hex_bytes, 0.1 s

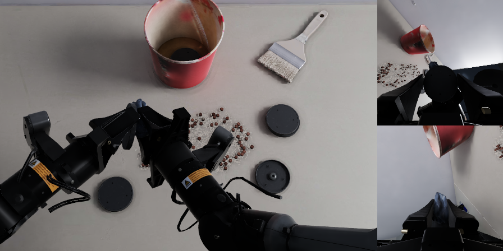R -76 609 273, -57 16 81, -31 87 -39, 27. L -106 589 255, 65 22 73, 35 -93 -3, 73. Camera 850, -1 92 40, 100 1 0

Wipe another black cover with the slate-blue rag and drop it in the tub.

7B2800775800800800FFF800800800800800800ACC
